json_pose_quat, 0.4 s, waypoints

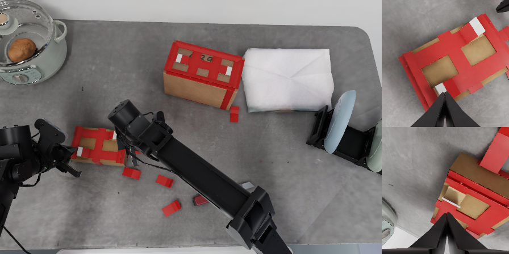R 388 157 106, 29 47 -83, -91 -14 -40, 0. L 339 281 109, 42 -31 -85, -57 -82 2, 0. Camera 147 2 880, 32 -5 -95, -2 -100 5
{"right": {"position": [0.388, 0.157, 0.106], "rotation": [0.288, -0.754, 0.589, 0.033], "gripper": 0.000}, "left": {"position": [0.339, 0.281, 0.109], "rotation": [0.091, 0.919, -0.285, 0.256], "gripper": 0.000}}

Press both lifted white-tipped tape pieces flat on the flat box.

{"right": {"position": [0.390, 0.171, 0.108], "rotation": [0.309, -0.752, 0.580, 0.043]}, "left": {"position": [0.339, 0.280, 0.109], "rotation": [0.091, 0.919, -0.286, 0.256]}}
